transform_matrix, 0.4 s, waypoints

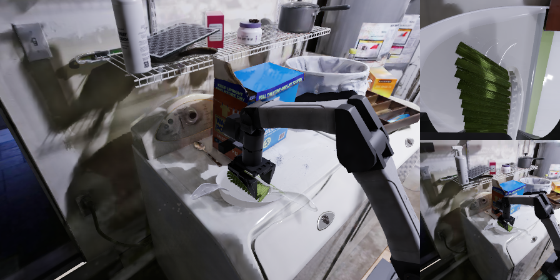R 388 44 26, -5 -2 -100, 6 -100 1, 55. Camera 86 482 564, 65 -51 -57, -61 -79 1
matrix: 0.997 0.061 -0.046 0.388 0.060 -0.998 -0.018 0.044 -0.047 0.015 -0.999 0.026; gripper: 0.055

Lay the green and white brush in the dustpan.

matrix: 0.997 0.073 -0.006 0.400 0.073 -0.997 0.004 0.046 -0.006 -0.004 -1.000 0.027; gripper: 0.068
